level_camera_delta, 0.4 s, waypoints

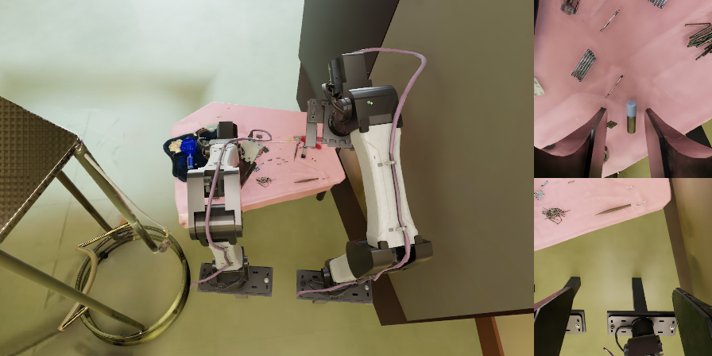R 155 604 401, 2 88 48, 100 1 -6, 87. L -102 890 433, 13 97 22, 83 2 -56, 33. Camera 906, 0 89 46, 100 0 0

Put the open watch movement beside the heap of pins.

R500500500 L497456494518497500501
